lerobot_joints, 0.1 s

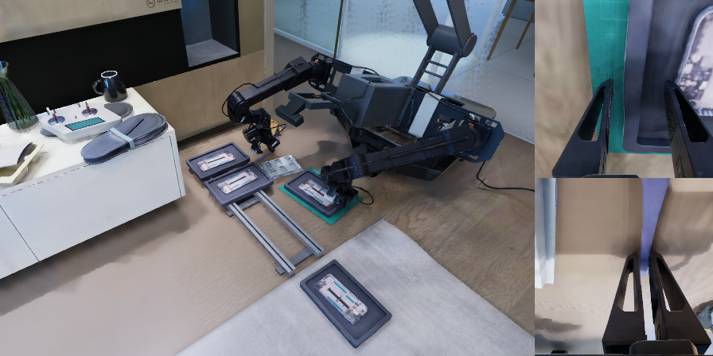R joints -16 118 -32 -51 13 -14, 78 -417 16, -30 -2 -95, 7 -100 0, 7. L joints -47 133 -54 -53 43 -25, 108 51 35, 0 0 -100, 8 -100 0, 33. Camera 964 611 1024, -48 -58 -66, -77 64 0
{"right_j1.pos": -16.2, "right_j2.pos": 118.2, "right_j3.pos": -32.2, "right_j4.pos": -51.5, "right_j5.pos": 13.2, "right_j6.pos": -13.9, "right_grip.pos": 7, "left_j1.pos": -47.2, "left_j2.pos": 133.1, "left_j3.pos": -53.6, "left_j4.pos": -52.7, "left_j5.pos": 43.5, "left_j6.pos": -25.3, "left_grip.pos": 33}

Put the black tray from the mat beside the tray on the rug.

{"right_j1.pos": -16.2, "right_j2.pos": 118.2, "right_j3.pos": -32.2, "right_j4.pos": -51.5, "right_j5.pos": 13.2, "right_j6.pos": -13.9, "right_grip.pos": 0, "left_j1.pos": -46.8, "left_j2.pos": 133.3, "left_j3.pos": -53.4, "left_j4.pos": -53.2, "left_j5.pos": 43.2, "left_j6.pos": -25.1, "left_grip.pos": 0}
